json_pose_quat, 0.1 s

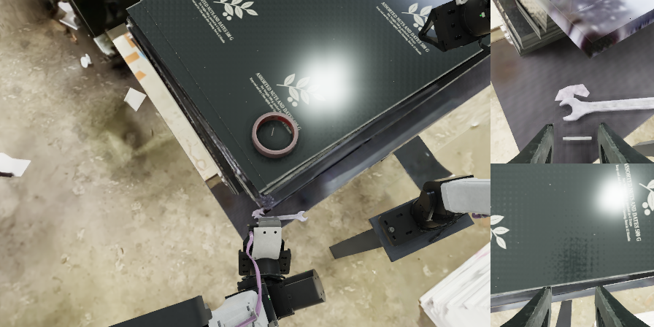R 272 -349 301, 45 2 -89, 2 -100 -1, 30. L 106 34 27, 76 -29 -59, -37 -93 -2, 30. Camera 25 106 814, 29 -12 -95, -39 -92 0
{"right": {"position": [0.272, -0.349, 0.301], "rotation": [0.007, -0.972, -0.007, -0.233], "gripper": 0.030}, "left": {"position": [0.106, 0.034, 0.027], "rotation": [0.078, 0.873, -0.172, 0.449], "gripper": 0.030}}

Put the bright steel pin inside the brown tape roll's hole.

{"right": {"position": [0.272, -0.349, 0.302], "rotation": [0.006, -0.972, -0.007, -0.234]}, "left": {"position": [0.106, 0.033, 0.021], "rotation": [0.080, 0.873, -0.175, 0.448], "gripper": 0.037}}
